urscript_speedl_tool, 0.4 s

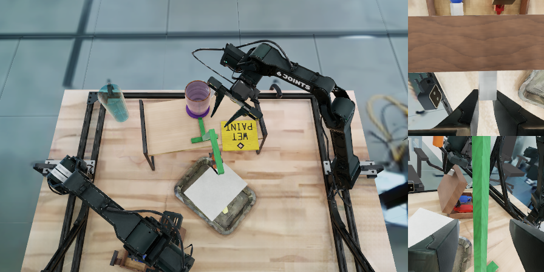R 38 776 419, -59 28 -75, -80 -28 53, 44. L -96 895 67, 18 98 -5, 24 0 97, 12. Camera 1072, -1 91 43, 100 1 0

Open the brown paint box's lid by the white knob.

speedl(in_tool([0.000, 0.000, 0.000, 0.00, 0.00, 0.00]), a=5) # right
rq_move(112) # right
speedl(in_tool([-0.021, -0.001, 0.009, 0.00, -0.04, 0.00]), a=5) # left
rq_move(227) # left
